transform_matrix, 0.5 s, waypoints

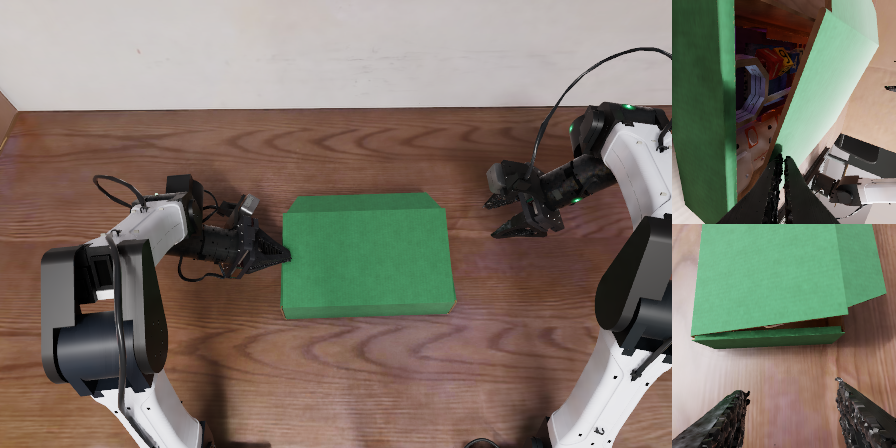R 374 -220 152, -2 64 -77, 100 2 -1, 50. L 337 138 98, 8 -86 -51, 12 -50 86, 0. Camera -13 41 818, 50 1 -87, 0 -100 -1
right matrix: -0.006 1.000 -0.023 0.374 0.766 0.020 0.642 -0.220 0.642 -0.014 -0.766 0.152; gripper: 0.050
left matrix: 0.990 0.119 0.081 0.337 0.130 -0.496 -0.858 0.138 -0.062 0.860 -0.506 0.098; gripper: 0.000

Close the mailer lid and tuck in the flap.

right matrix: -0.007 1.000 -0.022 0.374 0.767 0.020 0.642 -0.220 0.642 -0.013 -0.767 0.152
left matrix: 0.991 0.106 0.086 0.346 0.127 -0.482 -0.867 0.134 -0.050 0.870 -0.491 0.106
